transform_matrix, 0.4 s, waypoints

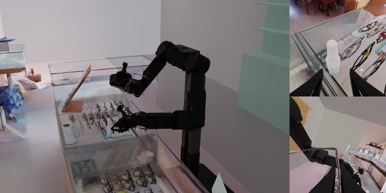R 475 -8 486, -20 93 32, 94 8 34, 8. L 658 238 279, 64 -61 -46, -68 -73 2, 48. Base. Camera 1083 1690 1010, -36 -87 -34, -92 39 0
right matrix: -0.287 0.938 -0.196 0.475 -0.366 0.082 0.927 -0.008 0.885 0.338 0.319 0.486; gripper: 0.008
left matrix: 0.347 -0.682 0.644 0.658 -0.302 -0.731 -0.611 0.238 0.888 0.018 -0.460 0.279; gripper: 0.048
base: 0.000 0.000 0.000

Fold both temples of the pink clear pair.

right gripper: 0.000
left matrix: 0.228 -0.761 0.607 0.612 -0.316 -0.648 -0.693 0.257 0.921 -0.034 -0.388 0.341; gripper: 0.030
